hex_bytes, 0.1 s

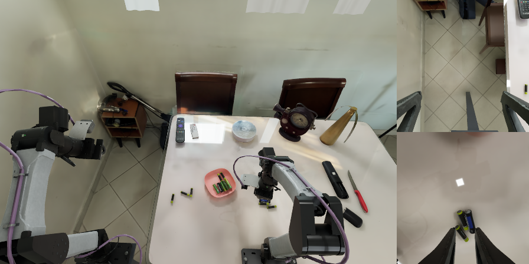R 268 808 332, 0 100 -1, 33 1 94, 21. L -389 580 402, 1 88 48, 100 2 -5, 90. Camera 885, 0 76 64, 100 0 0

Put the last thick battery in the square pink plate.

7BE8008157FE801762C6E800800800800800800000
